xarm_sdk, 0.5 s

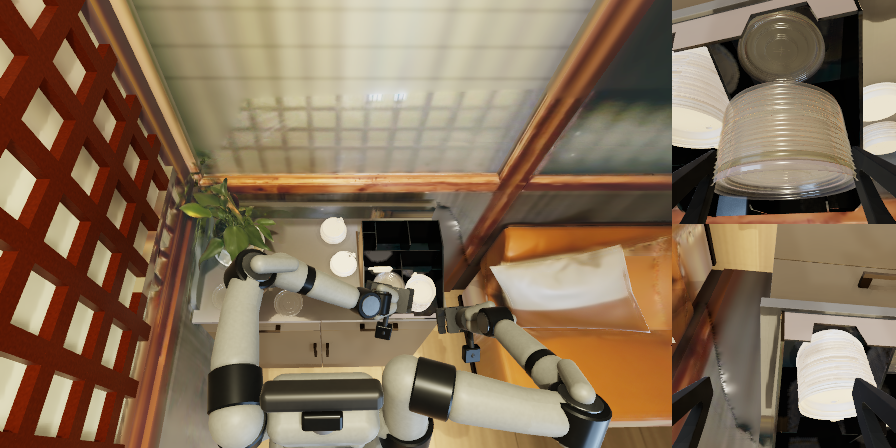R 270 -368 129, 34 3 -94, -10 99 0, 89. L 336 -181 148, 48 -11 -87, 21 98 -1, 85. Camera -88 -6 1237, 52 -2 -85, -1 -100 2
right.set_servo_cartesian([270.3, -367.7, 128.9, -180.0, 20.0, -174.2])
right.set_gripper_position(840)
left.set_servo_cartesian([336.4, -180.8, 147.9, -179.2, 29.7, 168.5])
left.set_gripper_position(806)

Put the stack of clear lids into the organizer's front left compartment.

right.set_servo_cartesian([270.3, -367.7, 128.9, -180.0, 20.0, -174.1])
right.set_gripper_position(850)
left.set_servo_cartesian([342.8, -179.5, 78.6, -179.6, 29.5, 168.5])
left.set_gripper_position(766)
